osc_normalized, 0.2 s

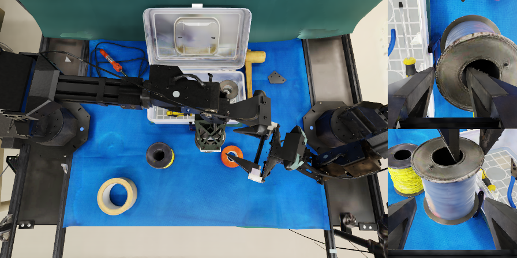R -67 -96 162, 32 90 -29, 94 -34 -3, 62. L -21 -34 173, 2 -10 -99, -100 1 -2, 25. Camera -139 10 680, 21 0 -98, 1 -100 0

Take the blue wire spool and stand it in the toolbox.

[0.071, 0.003, 0.023, -0.019, 0.066, 0.021, -0.69, 0.057, 0.051, 0.007, 0.003, -0.001, -0.087, 1.00]
